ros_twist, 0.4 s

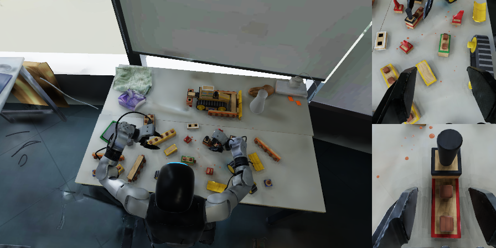R 372 -146 26, 31 63 -71, 90 -44 -1, 54. L 294 115 175, 4 -79 -62, -100 -4 -1, 54. Camera -153 -39 1107, 51 3 -86, 7 -100 0

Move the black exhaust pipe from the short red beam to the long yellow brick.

right_twist: {linear: {x: 0.006, y: 0.010, z: -0.013}, angular: {x: 0.00, y: 0.00, z: 0.00}}
right_gripper: {position: 0.054}
left_twist: {linear: {x: 0.060, y: -0.114, z: 0.048}, angular: {x: 0.14, y: -0.26, z: -0.22}}
left_gripper: {position: 0.053}
